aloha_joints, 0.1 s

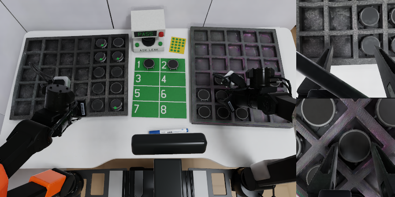R joints 4 93 -40 7 19 -33, 296 -257 32, 41 36 -84, 66 -75 0, 46. L joints -21 71 -43 19 14 -16, 259 272 124, 64 -1 -77, -1 -100 0, 59. Camera 9 25 790, 35 1 -94, -2 -100 -2
[-0.365, 1.242, -0.752, 0.338, 0.236, -0.271, 0.58, 0.075, 1.616, -0.701, 0.128, 0.328, -0.579, 0.45]

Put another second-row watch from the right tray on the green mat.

[-0.365, 1.242, -0.752, 0.338, 0.236, -0.271, 0.59, 0.076, 1.609, -0.722, 0.154, 0.327, -0.578, 0.34]
